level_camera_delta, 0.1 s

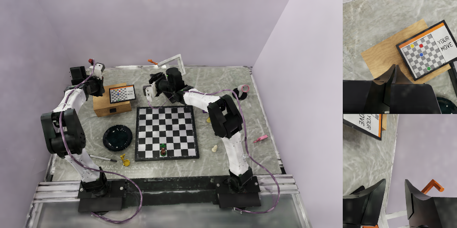R -86 785 686, -84 32 45, -13 -91 39, 38. L -342 814 638, 20 63 75, 96 1 -27, 0. Camera 953, 2 86 52, 100 -2 0

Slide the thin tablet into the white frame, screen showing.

R469526480523482493501 L501505498498500499500
